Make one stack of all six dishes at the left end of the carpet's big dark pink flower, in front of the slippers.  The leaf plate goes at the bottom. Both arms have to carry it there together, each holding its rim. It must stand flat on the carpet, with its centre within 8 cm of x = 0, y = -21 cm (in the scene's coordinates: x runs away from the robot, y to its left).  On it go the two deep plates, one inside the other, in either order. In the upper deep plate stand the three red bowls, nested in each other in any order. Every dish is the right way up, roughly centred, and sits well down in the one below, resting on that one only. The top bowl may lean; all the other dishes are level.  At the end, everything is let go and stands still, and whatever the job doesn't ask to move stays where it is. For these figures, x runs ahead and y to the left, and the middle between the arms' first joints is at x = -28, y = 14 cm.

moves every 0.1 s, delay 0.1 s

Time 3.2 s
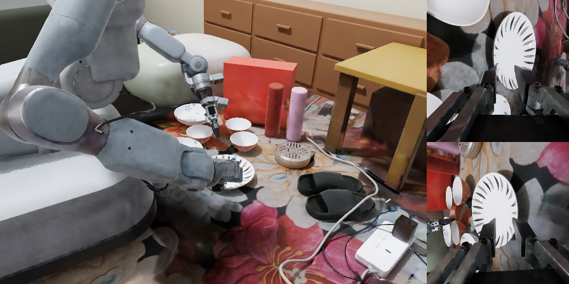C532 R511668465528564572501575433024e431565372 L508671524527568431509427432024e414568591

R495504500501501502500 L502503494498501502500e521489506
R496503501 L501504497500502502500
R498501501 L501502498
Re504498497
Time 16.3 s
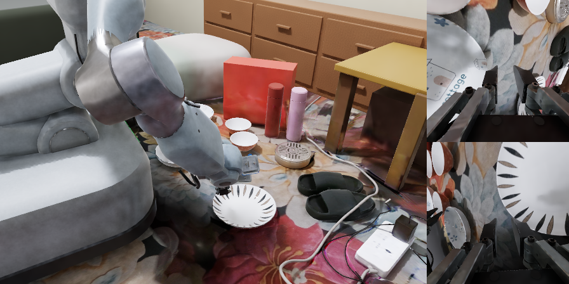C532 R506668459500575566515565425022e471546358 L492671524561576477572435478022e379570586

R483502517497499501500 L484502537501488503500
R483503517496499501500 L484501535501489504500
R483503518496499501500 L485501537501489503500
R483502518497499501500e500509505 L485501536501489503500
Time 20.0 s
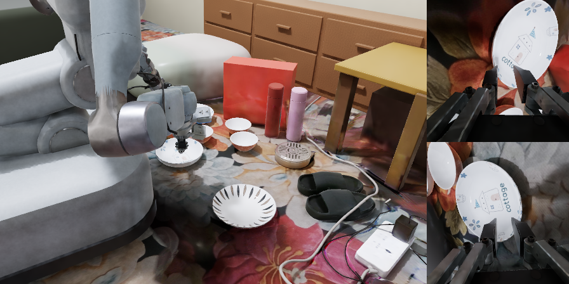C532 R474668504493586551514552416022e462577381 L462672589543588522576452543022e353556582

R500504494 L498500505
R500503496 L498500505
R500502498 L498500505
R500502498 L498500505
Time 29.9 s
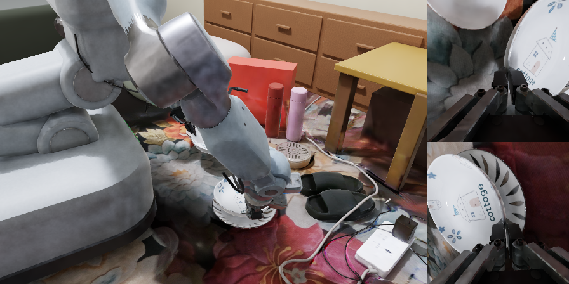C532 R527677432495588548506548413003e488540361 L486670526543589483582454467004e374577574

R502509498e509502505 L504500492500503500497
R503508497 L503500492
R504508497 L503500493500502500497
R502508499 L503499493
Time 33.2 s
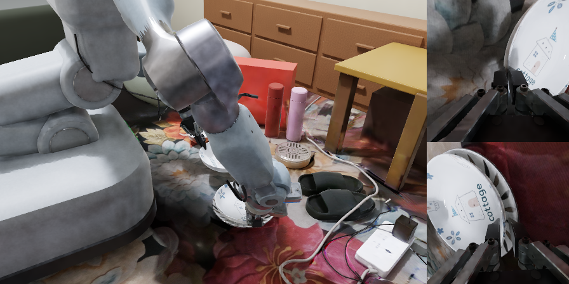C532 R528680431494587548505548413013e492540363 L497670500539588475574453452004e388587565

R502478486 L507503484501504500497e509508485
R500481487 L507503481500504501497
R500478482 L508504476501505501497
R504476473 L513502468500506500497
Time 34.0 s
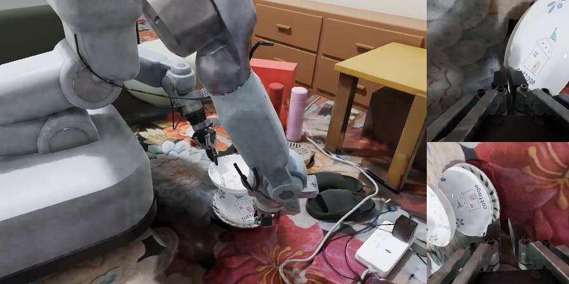C532 R530665416495588548505548412013e495522359 L506670477535588469565453441004e404593552

R498500502 L511505472500506501497
R498500501 L507504484501503501497
R498500501 L505508487501503501497
R498500501 L505513487501504501497
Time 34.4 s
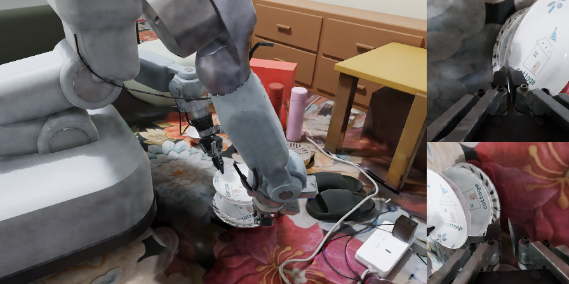C532 R530665416495588548505548412013e495522359 L510672469533589467562454437004e412594547

R498500501 L506511484500504500497e519499497
R498500501 L503507492e514497503
R498500501 L500510500
L499512500
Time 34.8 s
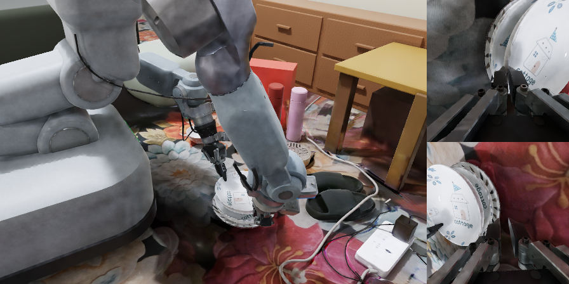C532 R530665416494588548505548412013e495522359 L512675464532588466559453435004e417594546

L498513499
L499511499
Re504497502 L499510499e508498504
Re504497502 L499509499e509497506
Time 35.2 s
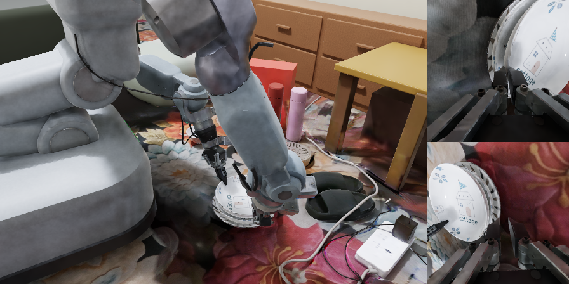C532 R529666417494587548505548413013e495522359 L512679463532588465560453435004e418594546

R502499499 L500509501
R503498499 L499509502
R503499499 L498507501
R502499499 L498504501
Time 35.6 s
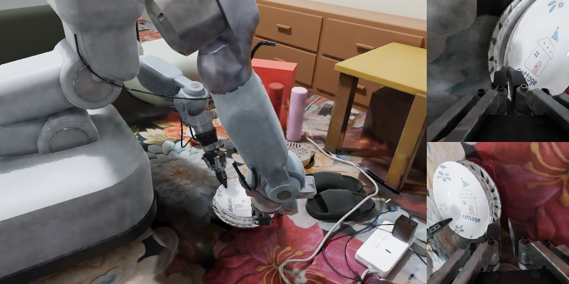C532 R529665416494588548505548413013e496521359 L512681463532588465559453435004e420593547

L498503502
L498503502
L498503501
L498503501
L498503502
L498503502
L498503501
L498503501
L498503502
L498503502
L498503501
L498503501
L498503502
L498503502
L498503501
L498503501
L498503502
L498503502
L498503501
L498503501
L498503502
L498503502
L498503501
R500500500500500500513 L498503501501500501514
R500500500500500500513 L498503502501500501511
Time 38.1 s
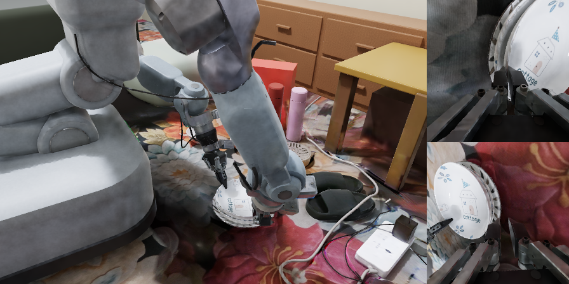C532 R529665416494588548505548413017e496521359 L512681463532588466559453435005e420593547

R500500500500500500508 L498502502501500500508
L498502502
L498502501
L498503501
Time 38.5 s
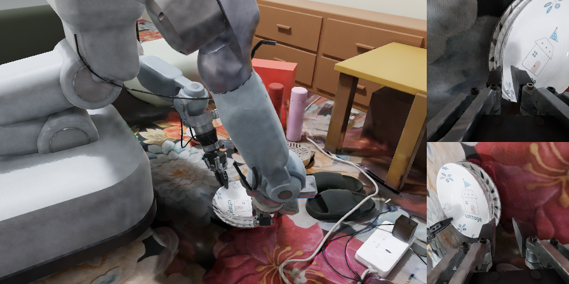C532 R529665416494588548505548413025e496521359 L512681463532588466559453434014e419593547

L498503501
R500501512 L494489506
R500501524499501499500 L490475510
R499500525 L492479508
R498499528 L491489515500499501500
R501501531 L486496527501499503500
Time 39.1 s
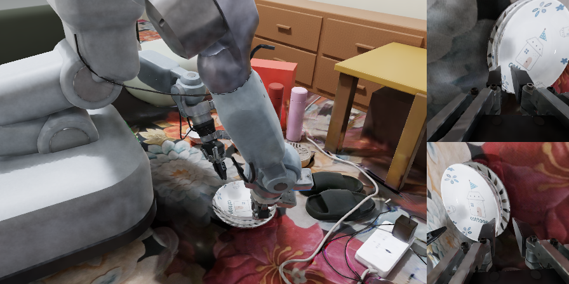C532 R530666423496589546505546411025e496524360 L510672467532588466559453435014e416592552

R500500540501500500500 L486500534
R499500539500501500500 L488501533501499501500
R499500538 L487502534501498501500
R500500539 L486503533
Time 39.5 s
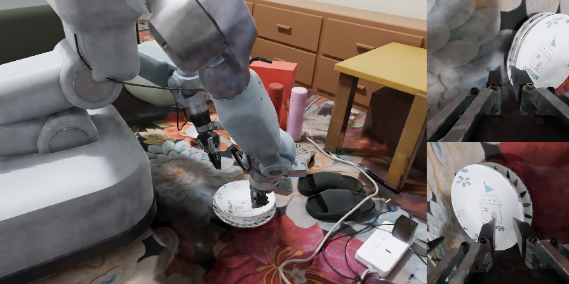C532 R530667437496589545504545411025e496529361 L506671480532589467561455435014e411590560

R501500538500501500500 L486503532501499502500
R500500538 L486503533501498502500
R500499539500500499500 L486503533
R500500538 L485504533501499502500
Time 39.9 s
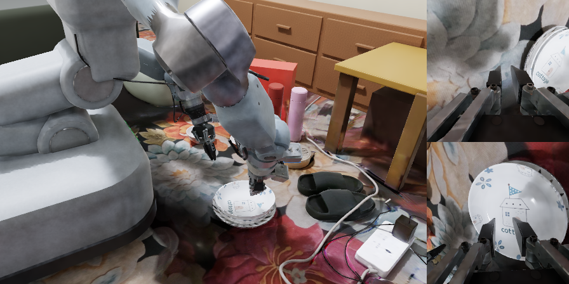C532 R531667451497590544503544410025e497538364 L501671493531589468562455436014e404586568

R500499538500501500500 L486504534502499502500
R500500537 L486503533501499502500
R501499538 L486503533501499502500
R501499538500501499500 L486504535502498502500e481492510
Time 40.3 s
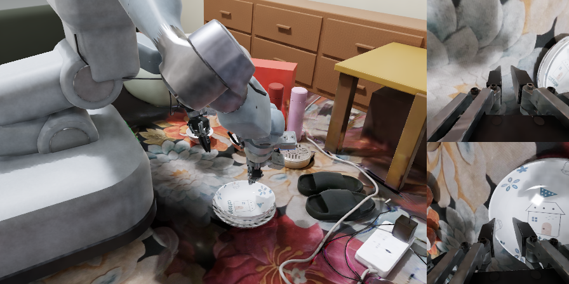C532 R531668465497590543502543410025e498546369 L497671506530590470564457436014e398582575

R501500537 L486504533e480492509
R499500538 L485504533501498502500
R499500536499501500500 L485503535501498502500
R500501535e508519522 L486503534
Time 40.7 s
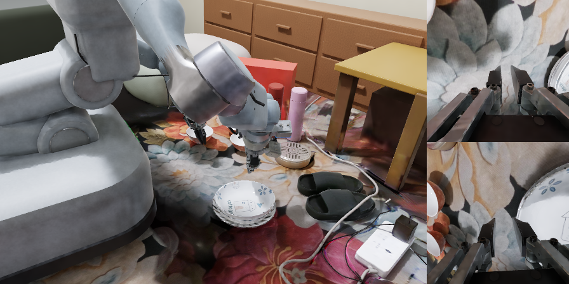C532 R532668479499591542501542409025e499555376 L493671519530591471566458437014e392578580

R499500537e508518523 L485504534501499502500
R500501534 L485504534502499503500
R500502534499501500500 L485503534502499502500
R500502535 L487502534501498502500e485489508
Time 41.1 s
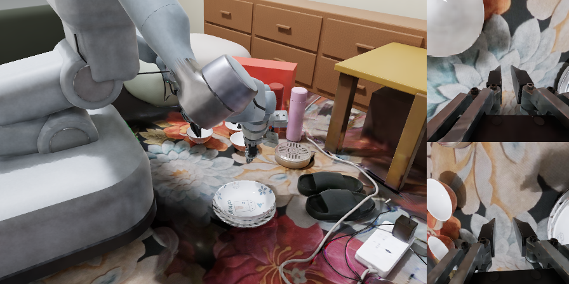C532 R532669493500591541501541409025e502563386 L488671531529592472567460437014e387572586

R499501536 L485504535501498502500e485489507
R500502534499501500500 L485505535
R500502534 L483505537502498503500
R500501535499501500500 L485504536502498503500
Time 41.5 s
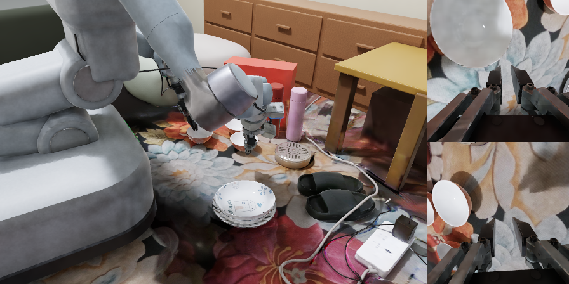C532 R532669508500592540500540408025e504569396 L484671544528592473569461438014e383567589

R501501520 L490504522
R500501517 L490504522
R500503518 L490503522
R498501523e497512521 L489504527502498502500
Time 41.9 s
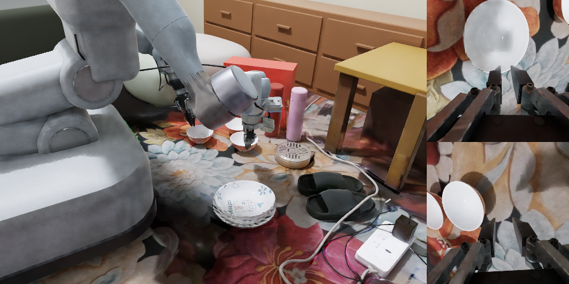C532 R533669516500592539499539408025e505573404 L481672552528592474569462438014e380563592

R500501512e496508512 L492503515
R500501509499501500500 L493503512e501491507
R499502509 L492503513e501490508
R498499513 L492504516
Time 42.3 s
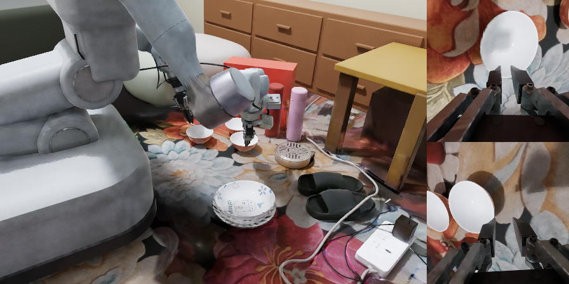C532 R533670521501592539499539408025e504576409 L480671557528593475570463439014e380561594

R499501509 L493504512
R500501508 L493504511
R499501508 L493503512
R499500508 L493503512501499502500
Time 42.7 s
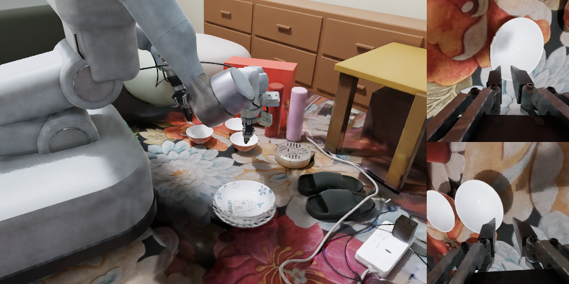C532 R533670525501592539499539408025e505577412 L479672560527593475570463439014e379558595

R499501507 L494503511e502492507
R499501505 L495503509e503493506
R499500502 L495503507
L495503504
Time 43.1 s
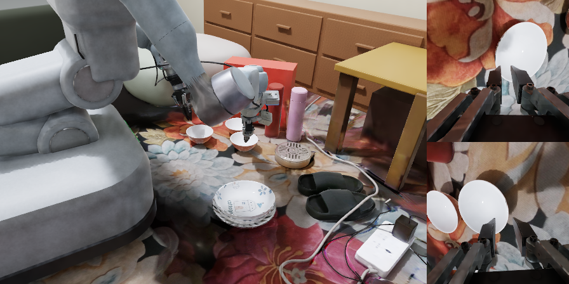C532 R533670526501592539499539408025e505577414 L478672562527593475570463439014e380557597

R498500501 L495503504
R498500501 L496503504
R498500501 L496503504
R498500501 L496502503
R498500501 L497502503
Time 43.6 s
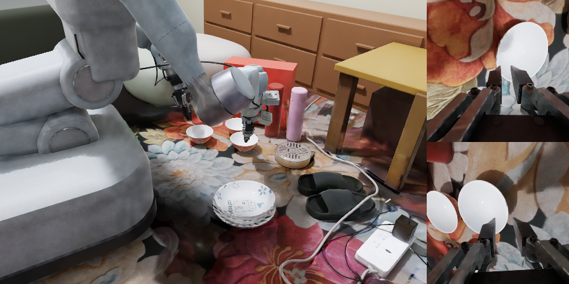C532 R533670526501592539499539408025e505577414 L478672562527593475571464439014e380557597

L497502503
L497502502
L497502502
L497502502
L497502502
L497502502
L497502502
L498502502
L498501501
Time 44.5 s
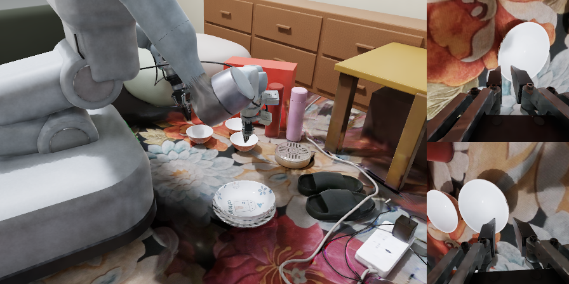C532 R533670526501592539499539408025e505578414 L478672563526593476571464439014e380557597

hold
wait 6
R500508501499501500500
R500515501
R499516501
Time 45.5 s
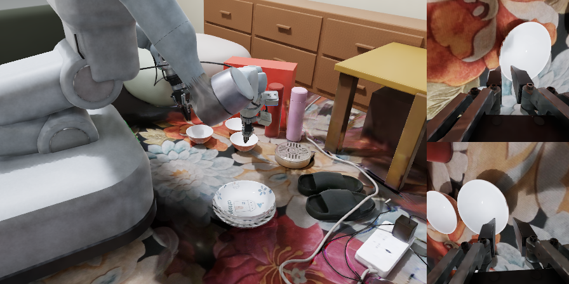C532 R532672527501592538498538408025e504578415 L477672563526593476571464439014e380556597

R501514500
R501511502
R501509502
R502507502
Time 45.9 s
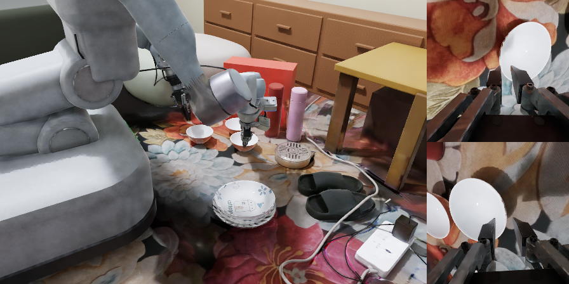C532 R532677528501593538498538407025e503579418 L477672563526593476571464439014e380556597

R502507502
R502506503
R502506502
R502503501
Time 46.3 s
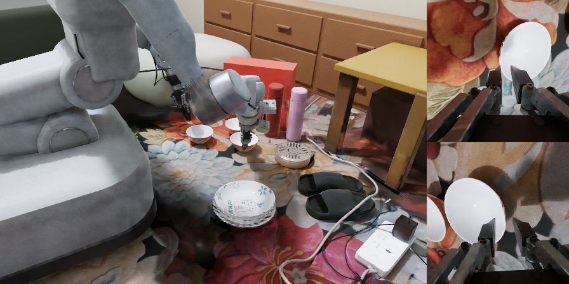C532 R532680529501593538498538407025e503580419 L477672563526593476571464439014e380556597

R502501500
R502499501
R502499501
R502499501
R502499500
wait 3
R501500500500500499475
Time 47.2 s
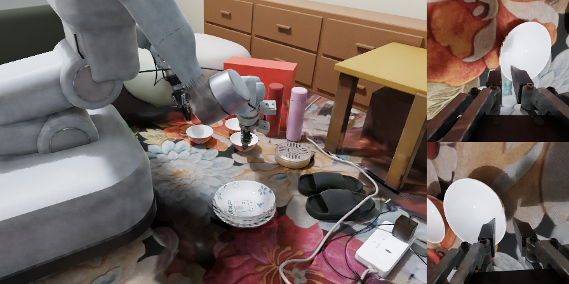C532 R532680529501593538498538407025e503580420 L477672563526593476571464439014e380556597

R501500500500500500475
R500500500500500500485
hold
hold
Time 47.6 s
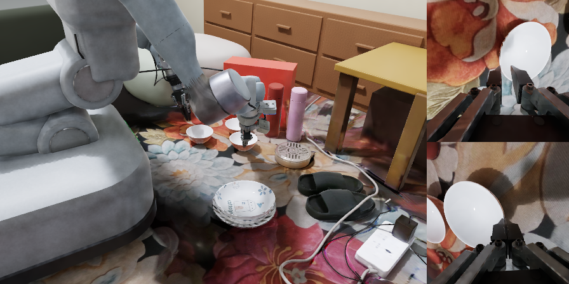C532 R533680529501593538498538407002e503580419 L477672563526593476571464439014e380556597

hold
R500484500
R499467500
R500453503
R501449505
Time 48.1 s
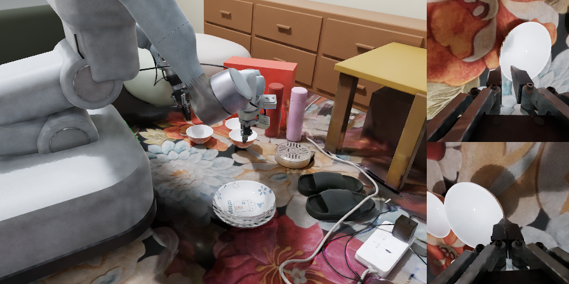C532 R532670527501593536498536407002e504579417 L477672563526593476571464439014e380556597

R502467505
R502487504e498501499
Re496503500
hold
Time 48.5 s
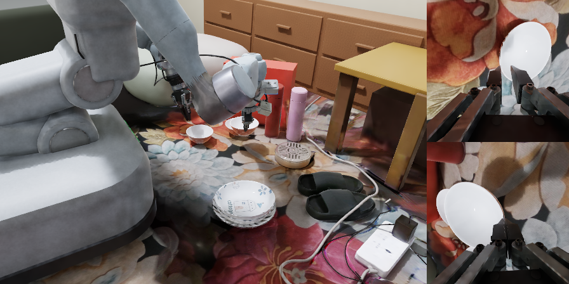C532 R533662528502593537498537407002e505577415 L477672563526593476571464439014e380556597

R499499502
hold
hold
hold
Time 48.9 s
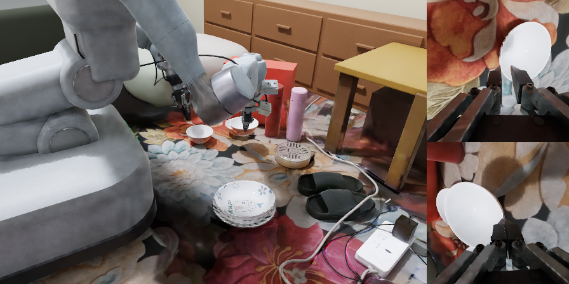C532 R532662529502593537498537407002e505577413 L477672563526593476571464439014e380556597

hold
R499500487
R499500474500499500499
R500501464
R499500466501499500499
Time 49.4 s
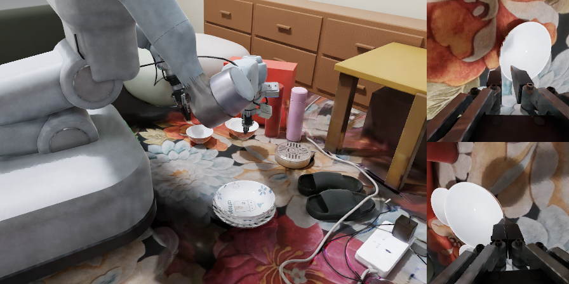C532 R532662520501593537499537407002e504575407 L477672563526593476571464439014e380556597

R497500467
R497500465500499501499
R497499466
R499499466501499500499
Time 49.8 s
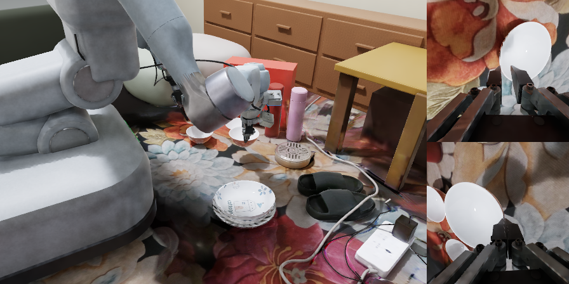C532 R531663506500593538500538407002e502570394 L477672563526593476571464439014e380556597

R498500466
R498500465e491485473
R498500466500499500499e492484475
R498500466
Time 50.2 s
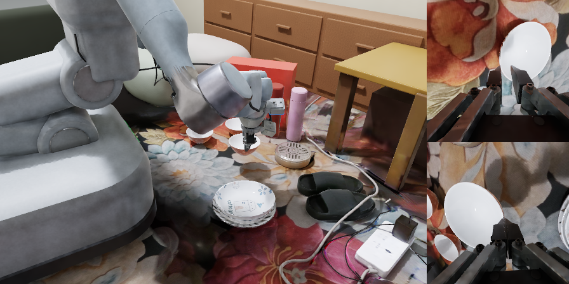C532 R530663492500592539502539408002e499563383 L477672563526593476571464439014e380556597

R499500464500499500499
R498500465
R499500465500499500499
R498500465
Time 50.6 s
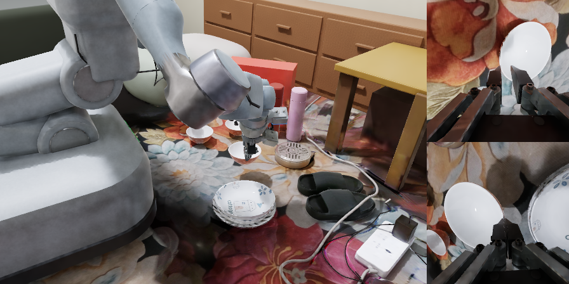C532 R529663478499592539503539408002e497554374 L477672563526593476571464439014e380556597

R499501464500499501499
R498501464
R500501463499499500499
R499501463
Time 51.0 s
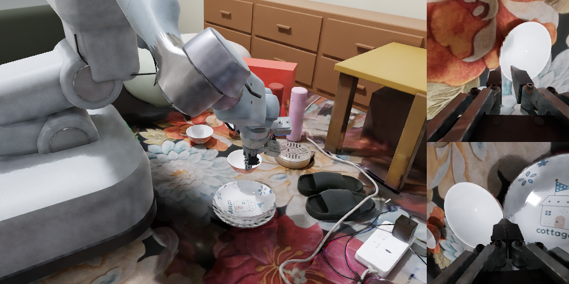C532 R529663464498592539504540408002e496544367 L477672563526593476571464439014e380556597

R499500464500499500499
R498501463
R499502462
R499502463499499500499
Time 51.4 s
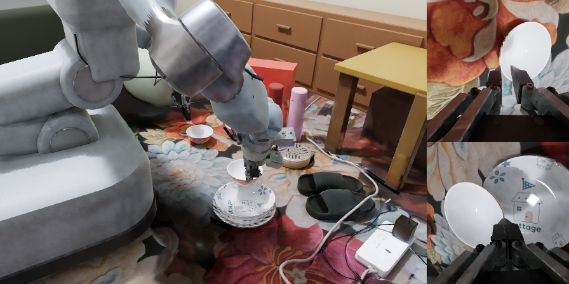C532 R528663450497591540505540409002e495535362 L477672563526593476571464439014e380556597

R499502476
R499508481
R499512483
R499514479500500501499
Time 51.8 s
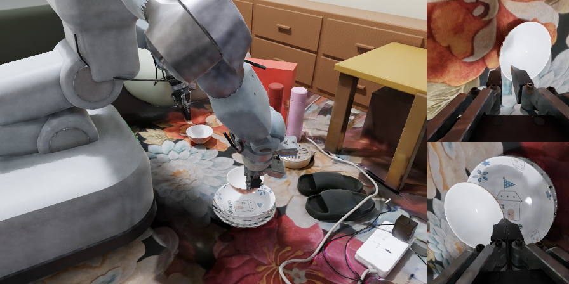C532 R528665442497592540506540409002e495531361 L477672563526593476571464439014e380556597

R499508488
R500509494
R499511498e503505504
R499511498e504505504
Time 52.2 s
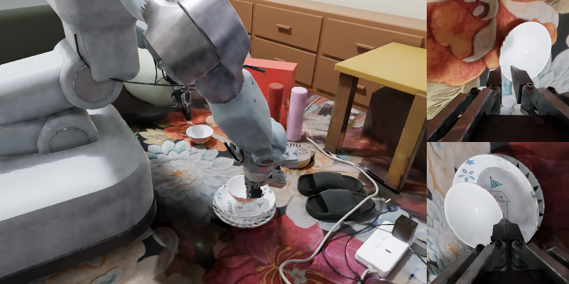C532 R527669439496591540506540409002e494532361 L477672563526593476571464439014e380556597

R502509498
R502508499
R501507499
R501507499
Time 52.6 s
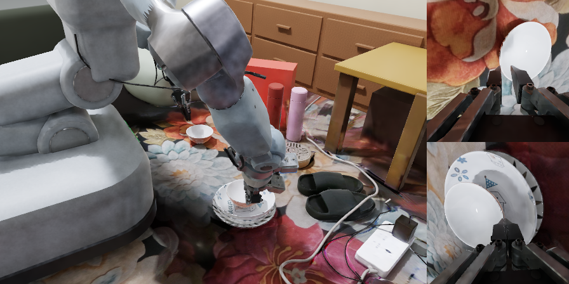C532 R527672439496592540506540409002e495535362 L477672563526593476571464439014e380556597

R501507499
R501504498
hold
hold
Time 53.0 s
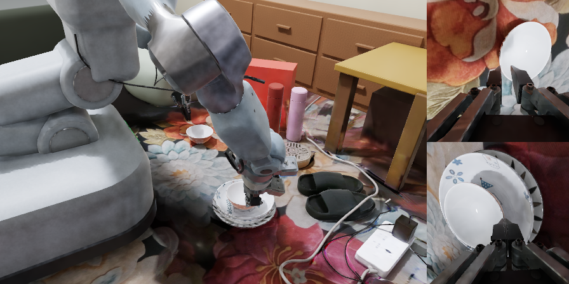C532 R527674439496591540506540409002e495536363 L477672563526593476571464439014e380556597

hold
R500501499499500500514
R500501499499500500512
R500500500500500500509
hold
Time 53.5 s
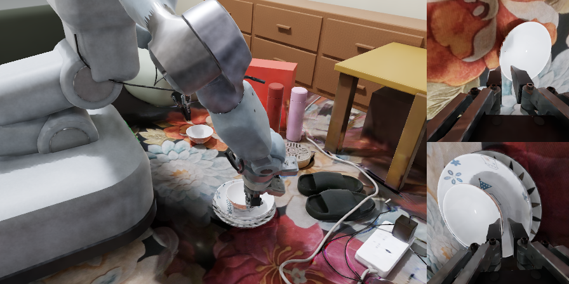C532 R527674438496592540506540408012e495536362 L477672563526593476571464439014e380556597

hold
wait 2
R500483498
R501467496
R502470510
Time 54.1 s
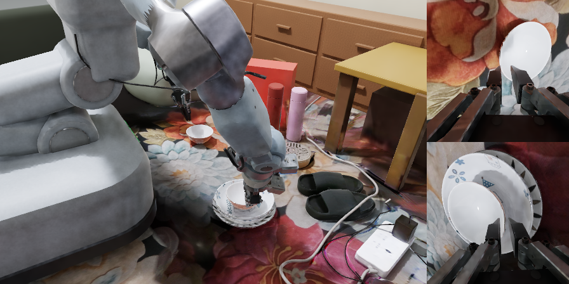C532 R528668437496592540506540408013e495533362 L477672563526593476571464439014e380556597

R499481527
R498490538501500500500
R501496538
R500500538501501499500
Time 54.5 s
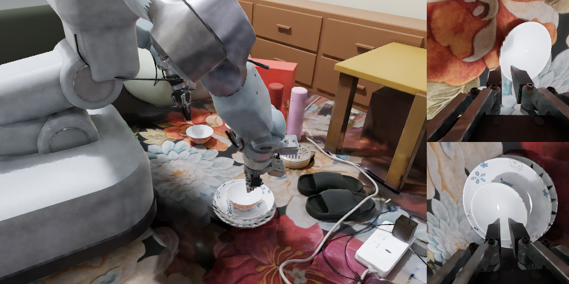C532 R527664449496592539506539408013e496533363 L477672563526593476571464439014e380556597

R501500537
R500500537
R502500537
R502500536500501500500
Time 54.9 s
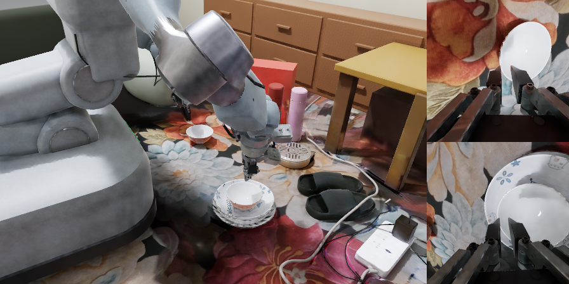C532 R527664463497592539505539408013e497543367 L477672563526593476571464439014e380556597

R502501535
R501501535
R501501534500501500500
R501501535
